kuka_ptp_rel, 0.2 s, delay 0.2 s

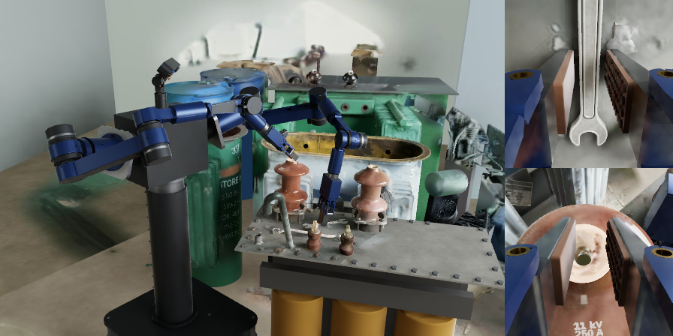R joints -146 -103 47 -63 44 9, 326 325 258, 21 69 -70, 96 -29 0, 19. L joints 7 29 -83 68 -74 91, 458 355 17, -9 -13 -99, 86 -52 -1, 19. Torso joints 30. Base. Head 39 41. Camera 1395 -1056 844, -64 69 -34, 73 68 0

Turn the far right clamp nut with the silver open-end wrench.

R: GRIP(19.2)
L: PTP_REL {A1 -0.31, A2 -0.02, A3 0.00, A4 0.00, A5 -0.38, A6 0.00}
L: GRIP(0.0)
